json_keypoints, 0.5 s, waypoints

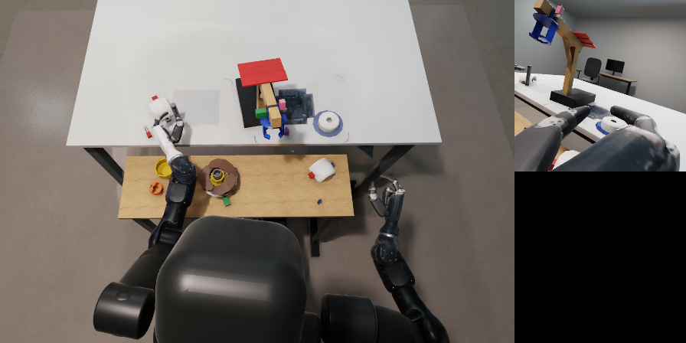R 381 -377 146, 78 61 15, 58 -79 22, 20, tips -1 92 168, 6 136 172, -6 102 117, -26 105 118, -44 107 116. L 606 271 90, 98 -19 1, 19 98 0, 25, tips -6 82 181, -5 131 185, 9 98 122, 27 101 123, 45 104 119. Camera 12 -37 1085, 37 1 -93, 4 -100 0
{"right": {"points": [287.6, -450.5, 128.3, 369.4, -361.5, 142.0, 392.6, -393.1, 150.7], "thumb": [-1.1, 91.6, 167.6], "index": [5.9, 135.8, 172.5], "middle": [-6.4, 102.4, 117.5], "ring": [-26.0, 104.9, 117.7], "little": [-44.1, 107.3, 116.1]}, "left": {"points": [487.9, 293.4, 89.2, 610.0, 293.3, 90.1, 601.5, 248.7, 90.2], "thumb": [-6.4, 81.5, 180.8], "index": [-4.6, 130.8, 184.7], "middle": [9.4, 98.2, 121.7], "ring": [26.6, 101.1, 123.5], "little": [44.6, 104.2, 119.4]}}

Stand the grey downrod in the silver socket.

{"right": {"points": [287.6, -450.1, 127.6, 367.5, -358.4, 140.4, 394.5, -395.3, 150.6], "thumb": [-1.1, 92.0, 167.5], "index": [5.9, 135.5, 172.4], "ring": [-26.0, 104.9, 117.6], "little": [-44.1, 107.3, 116.0]}, "left": {"points": [501.6, 292.6, 90.0, 624.3, 295.7, 89.7, 614.6, 244.6, 89.5], "thumb": [-6.4, 82.2, 180.7], "index": [-4.6, 130.0, 184.4]}}
